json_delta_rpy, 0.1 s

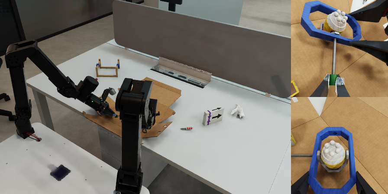R 345 -70 50, 49 69 -53, 81 -58 -1, 60. L 291 22 52, 41 -69 -59, -53 -71 47, 11. Camera -411 -663 833, 67 48 -57, 58 -81 0

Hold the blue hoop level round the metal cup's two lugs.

{"right": {"grip": 0.57}, "left": {"position": {"x": 3.0, "y": -2.4, "z": -0.4}, "rotation": {"roll": -0.4, "pitch": -0.2, "yaw": 0.0}, "grip": 0.00}}
